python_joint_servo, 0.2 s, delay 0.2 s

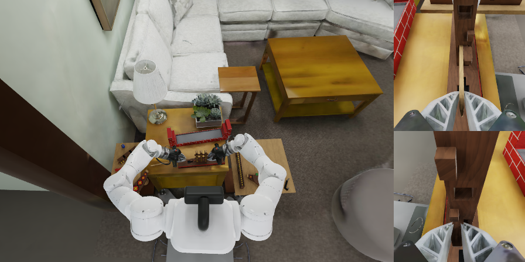R joints -39 -59 15 -51 23 -11 61, 436 -62 71, -7 70 -71, 100 9 -1, 13. L joints 50 -45 -25 -64 -23 -3 -56, 432 105 73, 5 -70 -71, -100 -9 1, 5. Camera -98 8 1389, 50 1 -87, 0 -100 -1
right.servo_j([-0.686, -1.027, 0.261, -0.897, 0.395, -0.194, 1.061])
right.gripper.move(0.013)
left.servo_j([0.877, -0.791, -0.435, -1.124, -0.396, -0.050, -0.973])
left.gripper.move(0.005)

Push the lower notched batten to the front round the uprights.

right.servo_j([-0.686, -1.028, 0.261, -0.897, 0.395, -0.195, 1.061])
right.gripper.move(0.000)
left.servo_j([0.875, -0.811, -0.431, -1.139, -0.389, -0.030, -0.954])
left.gripper.move(0.002)
